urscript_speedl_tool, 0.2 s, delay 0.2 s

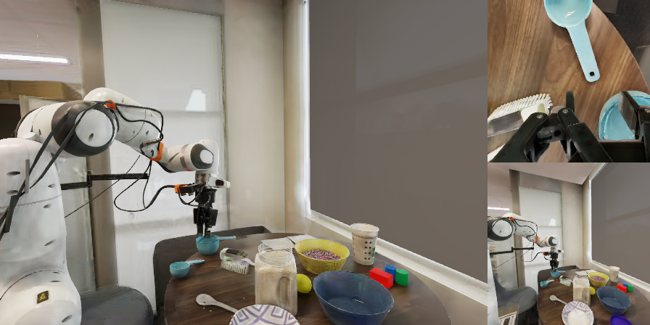R -152 310 840, -4 97 -25, -63 16 76, 50. Camera 407, 0 6 100, 100 2 0

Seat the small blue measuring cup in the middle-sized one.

speedl(in_tool([0.028, -0.003, 0.021, -0.04, 0.11, -0.36]), a=5)
rq_move(110)
